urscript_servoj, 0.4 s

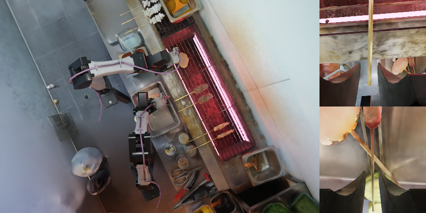R joints 67 134 78 -25 17 58, 180 81 42, 33 3 -94, 13 -99 1, 20. L joints -9 85 59 -31 -3 -4, 345 241 253, 56 -4 -83, -7 -100 0, 26. Camera 221 12 1364, 2 4 -100, 91 -42 0
servoj([1.1670, 2.3339, 1.3666, -0.4408, 0.2942, 1.0157]) # right
rq_move(198) # right
servoj([-0.1632, 1.4791, 1.0300, -0.5325, -0.0530, -0.0720]) # left
rq_move(178) # left

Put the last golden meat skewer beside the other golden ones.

servoj([1.1671, 2.3322, 1.3670, -0.4467, 0.2947, 1.0238]) # right
rq_move(217) # right
servoj([-0.1588, 1.4311, 1.0948, -0.6443, -0.0399, -0.0670]) # left
rq_move(177) # left
